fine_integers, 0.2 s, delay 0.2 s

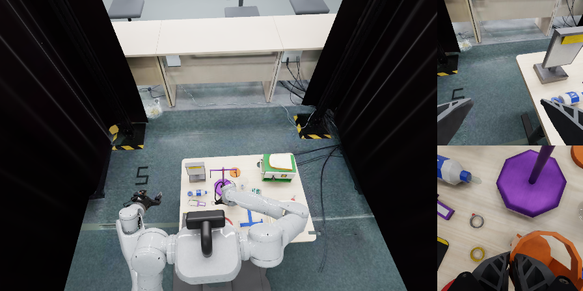R 329 -89 88, 25 8 -97, 32 -95 0, 5. L 353 315 227, 77 -19 -61, -23 -97 1, 79. Camera -155 -43 1414, 56 -1 -83, -5 -100 -2
32950,-8923,8754,-30368,-4965,-4001,470,35272,31482,22676,27082,-3098,13330,7880

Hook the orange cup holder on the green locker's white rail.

34724,-14763,15302,-29771,-6348,-5711,0,35272,31482,22676,27082,-3098,13330,7880
